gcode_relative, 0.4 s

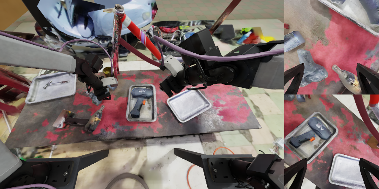R 338 -130 299, 44 25 -86, 66 -74 13, 90. L 366 207 146, 3 -19 -98, -91 -41 5, 89. Camera 103 -2 641, 44 -1 -90, -2 -100 1

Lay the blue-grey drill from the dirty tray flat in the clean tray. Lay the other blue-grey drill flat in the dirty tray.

T1 G91 G1 X28.9 Y74.2 Z-77.5 A-5.2 B8.7 C18.2 S89.6
T2 G91 G1 X25.9 Y58.0 Z-30.6 A0.3 B-0.2 C11.5 S89.6
